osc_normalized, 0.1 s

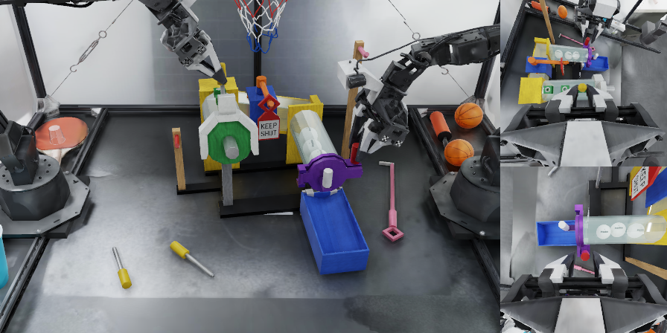R 5 -187 161, -7 43 -90, 99 14 0, 38. L 33 71 304, -6 -65 -76, -97 -14 20, 17. Camera -830 7 729, 81 1 -59, 1 -100 0

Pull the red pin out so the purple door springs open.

[0.000, 0.000, 0.000, 0.000, 0.000, 0.000, 0.02, 0.025, 0.004, 0.081, 0.000, 0.000, 0.000, 1.00]
